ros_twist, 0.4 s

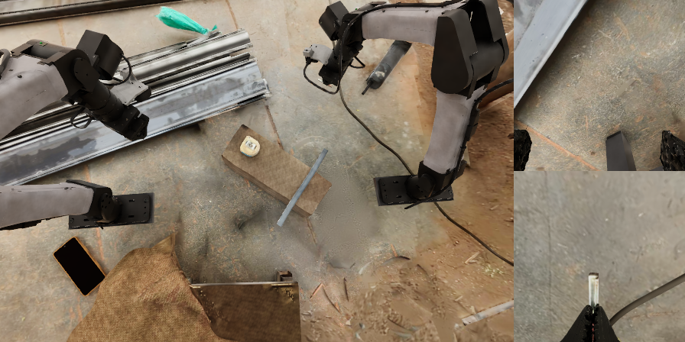R 370 -226 107, 2 2 -100, 82 -57 0, 4. L 197 340 217, -1 -2 -100, -56 -83 2, 83. Camera -88 65 828, 24 -6 -97, -8 -100 4

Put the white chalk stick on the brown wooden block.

right_twist: {linear: {x: -0.123, y: 0.084, z: 0.071}, angular: {x: 0.00, y: 0.00, z: 0.21}}
right_gripper: {position: 0.000}
left_twist: {linear: {x: 0.000, y: 0.000, z: 0.000}, angular: {x: 0.00, y: 0.00, z: 0.00}}
left_gripper: {position: 0.085}
